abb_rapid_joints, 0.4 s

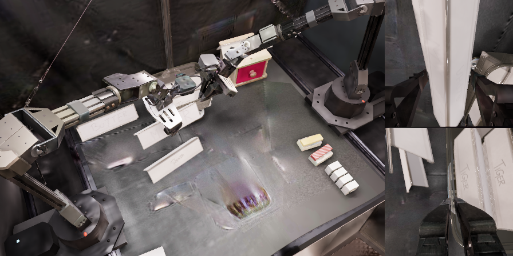R joints -31 10 24 54 24 -72, 197 -8 117, 3 71 -71, 100 -5 -1, 3. L joints 22 -6 27 0 58 13, 134 146 147, 4 -17 -98, 99 12 2, 62. Camera -388 331 928, 50 -26 -82, -46 -89 0
T_ROB_R: MoveAbsJ [-31.0,10.4,23.6,53.9,24.0,-71.8], vmax, fine, tool0;
T_ROB_R: g_MoveTo 2.9;
T_ROB_L: MoveAbsJ [21.7,-6.2,26.9,-0.5,57.8,12.7], vmax, fine, tool0;
T_ROB_L: g_MoveTo 61.7;

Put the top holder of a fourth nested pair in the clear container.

T_ROB_R: g_MoveTo 0.0;
T_ROB_L: MoveAbsJ [32.4,-2.3,16.5,-0.9,63.5,27.1], vmax, fine, tool0;
T_ROB_L: g_MoveTo 20.1;
